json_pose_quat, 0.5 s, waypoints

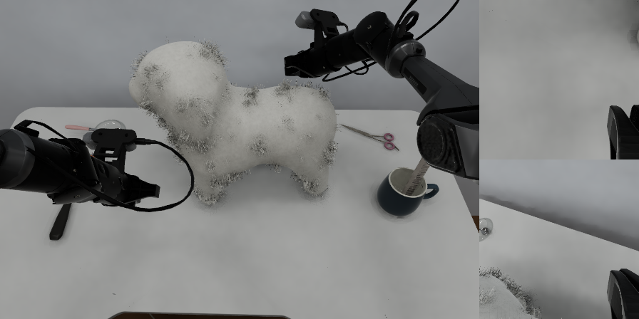R 627 -89 230, 50 58 -64, 46 -81 -38, 0. L 335 217 166, 37 -8 -92, -9 -99 5, 10. Camera -2 4 708, 62 2 -79, 2 -100 -1
{"right": {"position": [0.627, -0.089, 0.230], "rotation": [0.270, -0.891, -0.157, -0.329], "gripper": 0.000}, "left": {"position": [0.335, 0.217, 0.166], "rotation": [0.036, 0.980, -0.040, 0.193], "gripper": 0.010}}

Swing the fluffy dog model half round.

{"right": {"rotation": [0.269, -0.891, -0.158, -0.329]}, "left": {"position": [0.340, 0.083, 0.204], "rotation": [-0.054, 0.959, -0.015, 0.276], "gripper": 0.000}}
